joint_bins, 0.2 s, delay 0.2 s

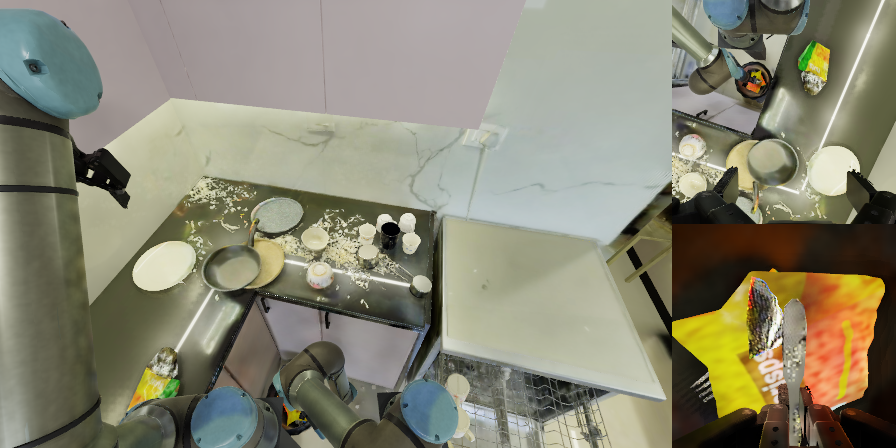R joints 131 41 60 -200 -92 148, 211 138 -727, 15 7 -99, 95 -30 12, 11. L joints 93 -111 67 -53 -89 0, 250 367 599, 12 4 -99, -7 100 3, 88. Camera -126 -28 935, 68 -1 -74, -3 -100 -2

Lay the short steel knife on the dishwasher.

127 115 146 126 134 128 0 128 128 128 128 128 128 255
